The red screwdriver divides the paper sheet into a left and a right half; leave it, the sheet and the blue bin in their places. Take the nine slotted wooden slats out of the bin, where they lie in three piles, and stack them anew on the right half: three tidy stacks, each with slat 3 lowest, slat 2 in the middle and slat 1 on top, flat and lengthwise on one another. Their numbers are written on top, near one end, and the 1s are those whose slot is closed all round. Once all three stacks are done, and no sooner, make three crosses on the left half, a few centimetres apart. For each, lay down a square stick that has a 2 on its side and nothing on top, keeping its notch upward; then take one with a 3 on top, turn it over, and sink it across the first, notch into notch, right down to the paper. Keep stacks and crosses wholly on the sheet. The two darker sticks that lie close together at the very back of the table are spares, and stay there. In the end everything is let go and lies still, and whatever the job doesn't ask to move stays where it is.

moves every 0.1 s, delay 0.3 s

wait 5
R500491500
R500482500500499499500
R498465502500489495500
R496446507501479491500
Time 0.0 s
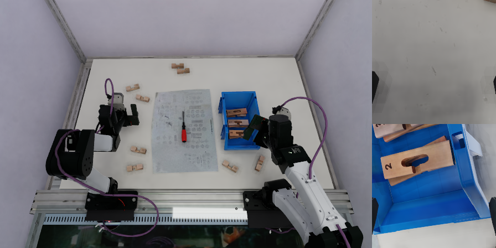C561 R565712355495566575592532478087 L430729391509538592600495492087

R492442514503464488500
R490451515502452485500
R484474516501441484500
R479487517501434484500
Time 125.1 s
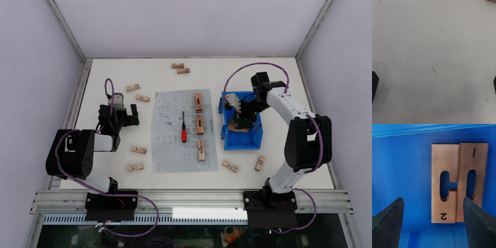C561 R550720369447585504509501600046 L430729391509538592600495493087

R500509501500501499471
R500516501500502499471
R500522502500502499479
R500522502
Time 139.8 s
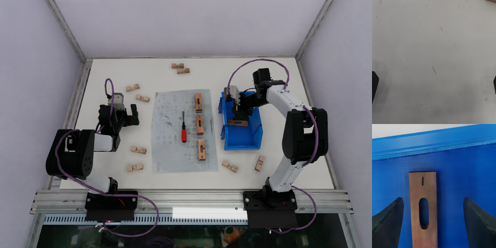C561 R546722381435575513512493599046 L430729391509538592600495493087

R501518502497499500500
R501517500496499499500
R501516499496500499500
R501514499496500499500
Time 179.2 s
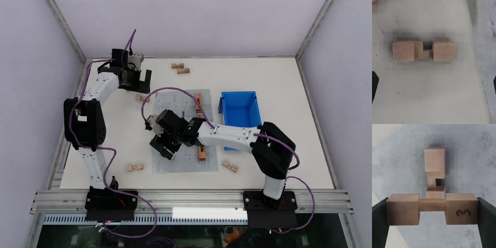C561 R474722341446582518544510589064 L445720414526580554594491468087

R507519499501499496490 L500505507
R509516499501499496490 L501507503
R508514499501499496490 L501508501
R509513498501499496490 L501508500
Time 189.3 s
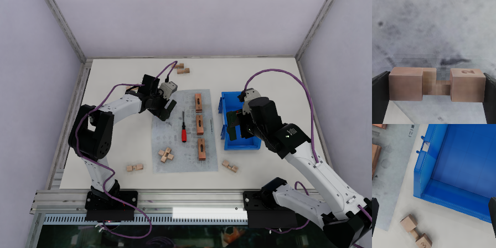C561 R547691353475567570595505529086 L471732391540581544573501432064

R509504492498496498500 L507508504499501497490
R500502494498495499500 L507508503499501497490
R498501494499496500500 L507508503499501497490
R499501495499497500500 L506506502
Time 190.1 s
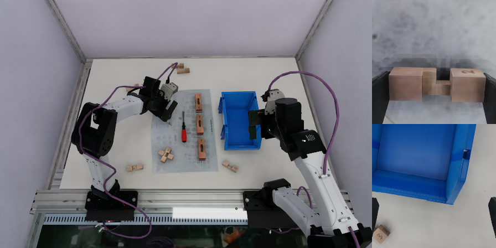C561 R564691352487569572598500519086 L473735392542579544573499432064

hold
hold
hold
hold
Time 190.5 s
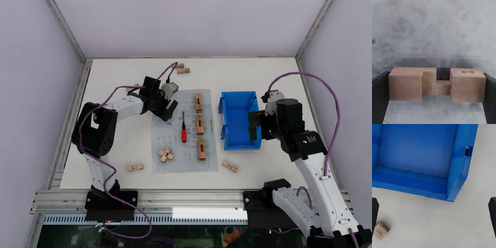C561 R564691351486569571598500520086 L474735392543579544573498431064

L499502500499500501490
L499505499
L499506499
L499507499498500501490
L499505499
L499504499
L499502500499500501524
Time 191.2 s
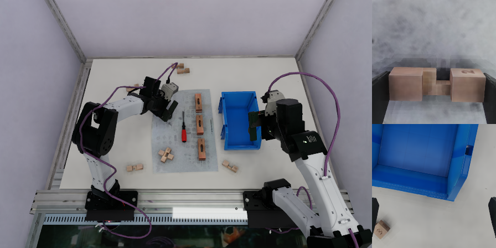C561 R564691351486569571598500520086 L474736392543579543573498431064

L499500500500500501524
L499501500500500501523
L499500500
L500491502502500500500
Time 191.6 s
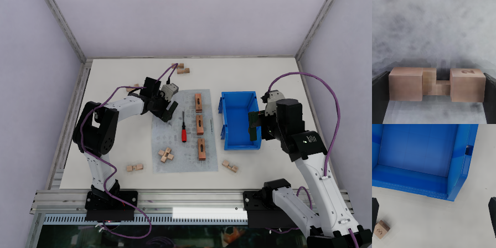C561 R564691351486569571598500520086 L473737392543580543573498431085

L501481503504500499500
L500463506509500497500
L500445510513500496500
L488425521518499497500
L476415530520498500500
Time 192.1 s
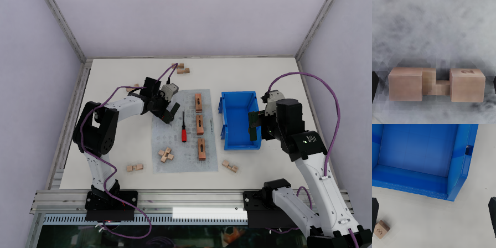C561 R564691351486569571598500520086 L474737392543580543573498431087

L459419541519498503491
L444426547517498506491
L429448548510501508486
L425466546504506509492
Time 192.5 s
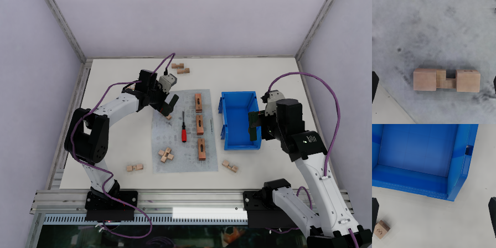C561 R564691351486569571598500520086 L473719398546571554573505431086

L424491544498511508487
L425514540492515507492
L434533529488519502489
L443540522487521498494
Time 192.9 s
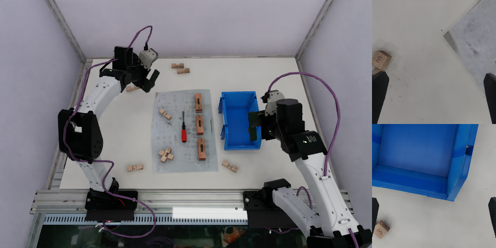C561 R564691351486569571598500520086 L450699419540564565574519435069

L461547509487522492500
L475552500487521488500
L491547490488517488500
L501538487489512490500
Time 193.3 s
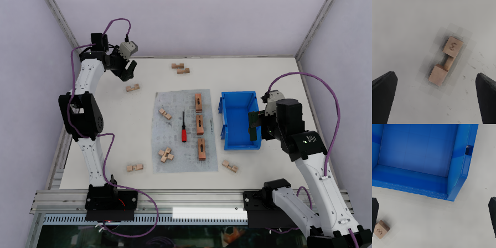C561 R564691351486569571598500520086 L428711433546571553565513425059

L505518487493508493500
L505500492498505495500
L503492495501503496500
L502491496501502497500
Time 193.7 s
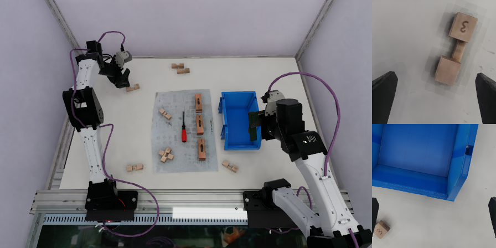C561 R564691351486569571598500520086 L425727431558573538556498418059

L501492496501502497500
L500492496501502497500
L500492496
L499493496
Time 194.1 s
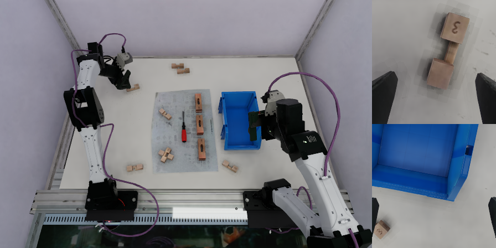C561 R564691351486569571598500520086 L426727431559572537555497417059

L497494497
L497494498
L498495498
L499495499
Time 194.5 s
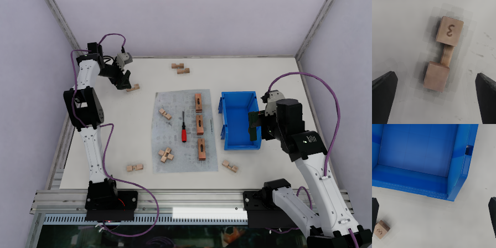C561 R564691351486569571598500520086 L426727430562570536554496416059

L500495500
L501497500
L501499500
hold
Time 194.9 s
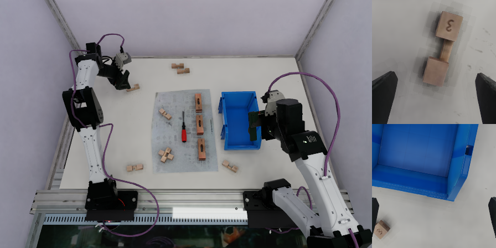C561 R564691351486569571598500520086 L425726430562570536554496416059

L500502500
L500502501
L500502500
L500502501
L500502501
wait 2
L500502501
L500511500
L500518500
L501523500
L500519501
L500515504
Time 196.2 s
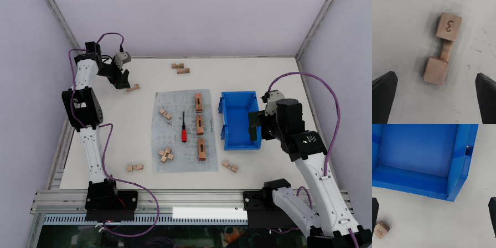C561 R564691351486569571598500520086 L426726430562570536554496416059

L501513505
L501515504
L501515504
L501515504
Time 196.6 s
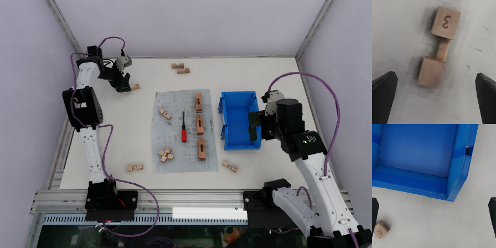C561 R564691351486569571598500520086 L426731429562570536554495416059

L502516504
L502517503
L502516502
L502514501
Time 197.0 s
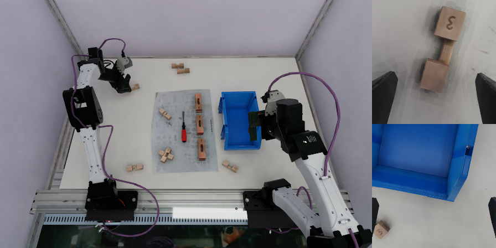C561 R564691351486569571598500520086 L426732430561570537554497416059

L502515500
L502514500
L502513500
L501512500
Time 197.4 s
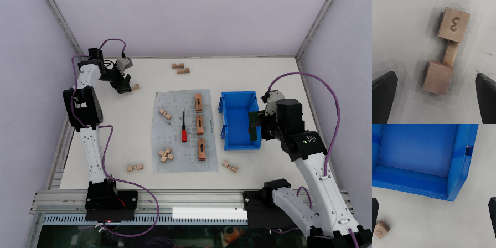C561 R564691351486569571598500520086 L425733430561570537554498416059

L501512499
L500510499
L500506499
hold
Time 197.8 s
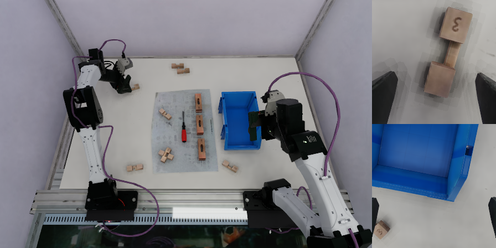C561 R564691351486569571598500520086 L425735430561570537554498416059

L499498501
L499498501
L499498500
L500498501
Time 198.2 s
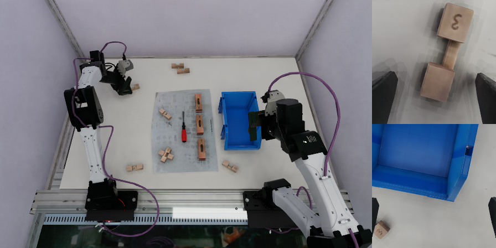C561 R564691351486569571598500520086 L426737430562570537554496416059

L500498500
L499498500
L499498500
L499498500
L500498500
L500498500500500501460
L499498500500500501460
L499498501500500501460
L500498500500500500479
L500498500500500500481
L500498500500500500482
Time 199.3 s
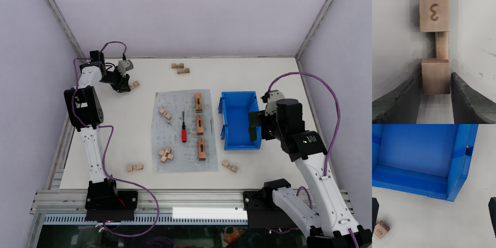C561 R564691351486569571598500520086 L425737430561570537554496416020

L500498500500500500482
R485496510503498505500 L499489502502500501490
R471492519507495509500 L499480503504500501490
R449486532512493516500 L500458504506498499490
R434483541516491521500 L501436506509496497490
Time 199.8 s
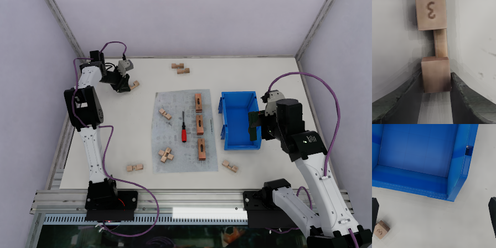C561 R564691352486569571598500520086 L425737430561570537554496416019

R425483546518491525500 L506418503503489487490
R423481548519492528500 L511409501497482478490
R422476549521492530500 L521417493486478468490
R421470549523493531500 L529433482475477461490
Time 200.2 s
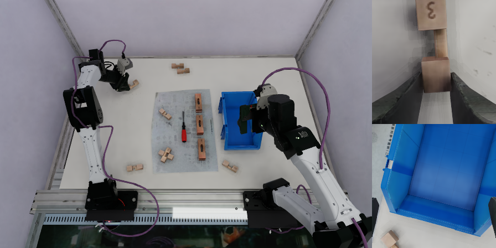C561 R551688360473559576596509527086 L425732430561570538556496417019

R419467547525492533500 L533447474466478458490
R419467545525492534500 L535453470462479457490
R420467542526492535500 L536452469459481457490
R421465540526492536500 L538450468458482458490
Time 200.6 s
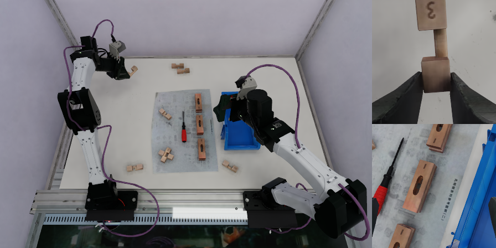C561 R529687374455540580589526537086 L431712429567560544569474432019

R421464537527492537500 L540453466455485458490
R422460536528492537500 L542457464453488459490
R423452537529493536500 L542459465451490459490
R426449536528495535500 L543460465450492460490
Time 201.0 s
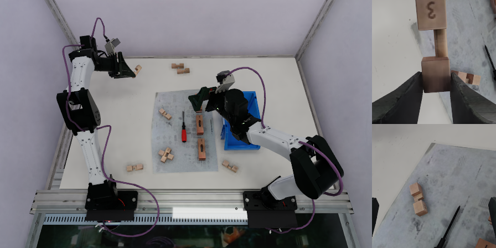C561 R502691389441511580575543550086 L441701421578550538561426471019

R443453527523497528500 L543459467451495462490
R458463519516499520500 L539457471454497464490
R479470507510500513500 L530459478463499470490
R490474502506501508500 L522463482471500475490
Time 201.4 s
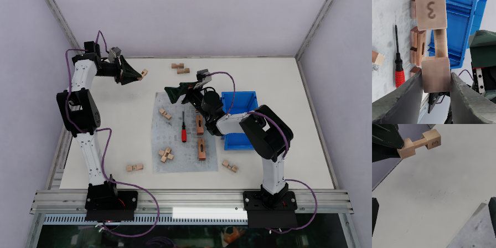C561 R480689401436483575561549562086 L450696413587540529537408515019

R497482499504501505500 L513470488483501482490
R497489499502501503500 L508476491492502487490
R497490499502501503500 L505479493498502491490
R497490498501501503500 L504482493501503493490
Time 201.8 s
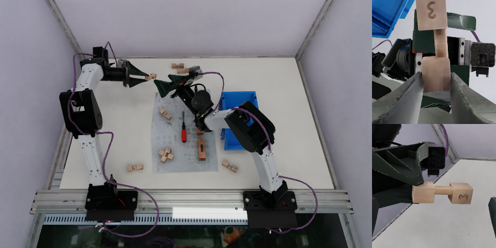C561 R473684405438469572554549568086 L459689408594527520512417554019

R498492499 L504484493502503493490
R498495499 L504484493503503494490
R498497499 L503486493503503495490
R499498499 L502489495503502496490
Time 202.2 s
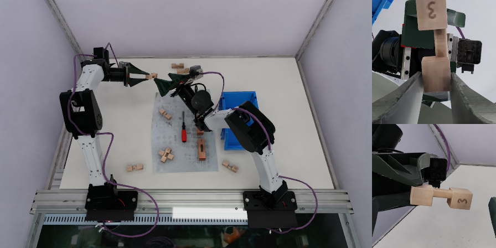C561 R473682405439467572554550568086 L460688408595525520509419557019

L501494497502501498490
hold
L500503501
L500504501
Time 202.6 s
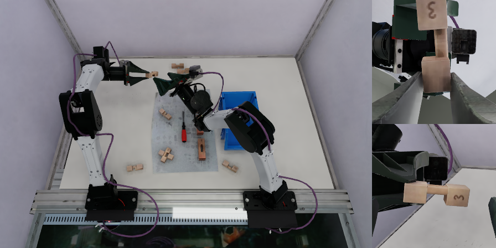C561 R472681405440466573554550568086 L460683406596519518506417555019

L500503501
L500503501
L500502501
L500502501
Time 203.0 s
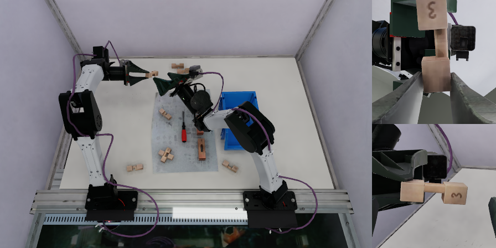C561 R472681405440466573554550568086 L460683406597519518506416554019

L500502501
L500502501
L500502501
R491504506497498502500 L500502501
R484507510494496504500 L500502501
R480509513492496505500 L500502501
R479516513492496502500 L500502501
R481521511492497500500 L499502501
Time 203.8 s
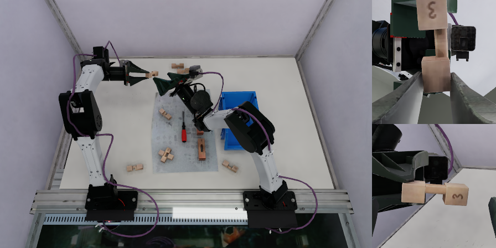C561 R471679405441464572552552568086 L460683406597519518506416555019

R484519510494499499500 L499502501
R486516509495499498500 L499502501
R488515508496500498500 L499502501
R489514509496500498500 L499502501
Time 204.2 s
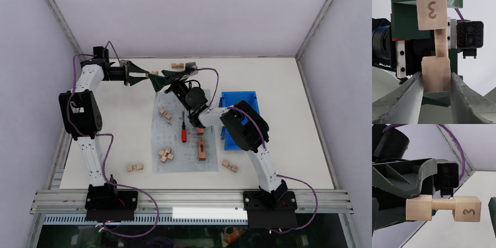C561 R466680408440465572547556568086 L461683406597519518506416555019

R490514509496500498500 L499502501
R490515509496500498500
R492515507497500498500
R495514506497501498500
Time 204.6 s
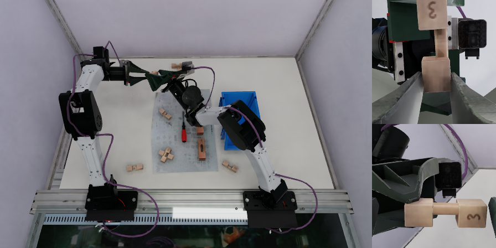C561 R463681410439466571546558567086 L461683406596519518506417555019

R497514504497501498500
R498512504497501498500
R498512504498501498500
R498512504498501498500
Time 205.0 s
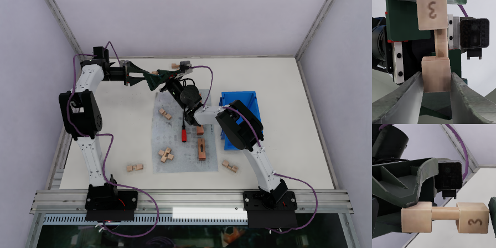C561 R461682410439466572546558567086 L461683406596520518507417555019

R498511504
R499508503
R499503501
hold
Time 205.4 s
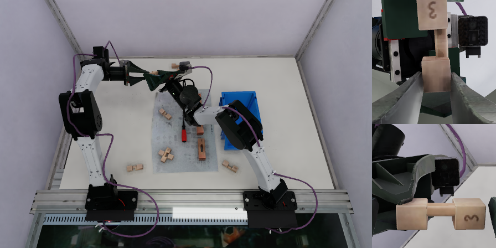C561 R461684411439468572547559566086 L461683406596520518507416554019

R500497500
R500497500
R500498500
hold
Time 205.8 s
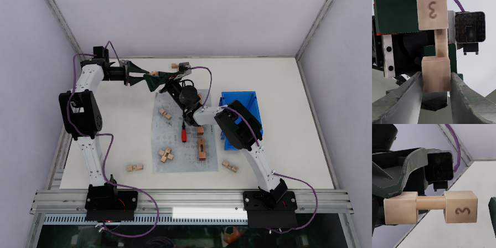C561 R461685411439469573548559565086 L461683406596520518507417555019

hold
hold
R500499499500500500460
R500499499500500500460
R501499500500500500460
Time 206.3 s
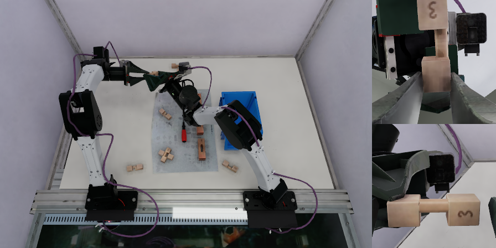C561 R461685412439469573548559565086 L461684406596520518507417555019

R502500501500500500460 L501499499
R502500501500500500460
R501500500500500500460
L501499499500501499539
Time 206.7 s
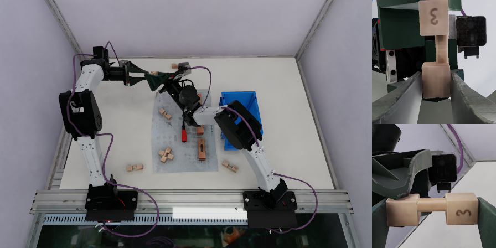C561 R460685411439469573547559565064 L460684406596520518507417555020

L500499499500500499539
L500499499500500499536
hold
L495500502
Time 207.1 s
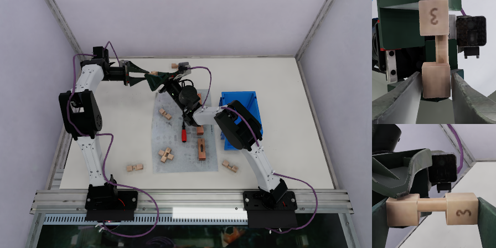C561 R460685411439469573547559565064 L460684406596520518507417555055

L489502505
R508498495 L477505512
R515496490 L467508517500501499500
R529495481497498491490 L454512512512501507500
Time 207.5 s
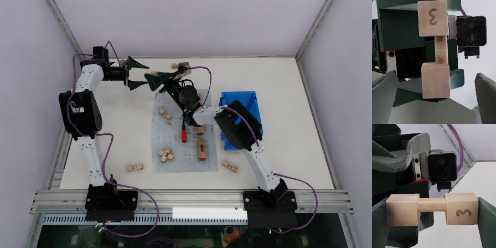C561 R460685411439469573547559565064 L460684407596520518507416554058

R540485473495496484490 L447516502522501514500
R541475473494494476490 L456514481531504521500
R536474476493491470490 L466513469537508526500
R522497479489489463490 L481515452539514529500
